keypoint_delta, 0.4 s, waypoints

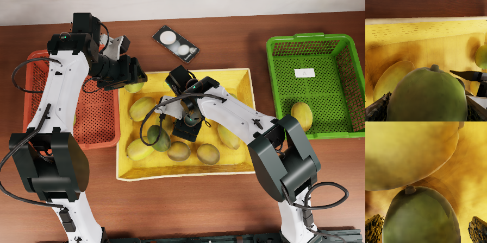R 2 858 307, -15 99 5, 31 0 95, 79. L -140 734 390, 50 85 16, 86 -51 -3, 57. Camera 898, -1 94 35, 100 1 0

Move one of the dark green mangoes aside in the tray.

R500503500504501511498501488 L500501500496503500504497500
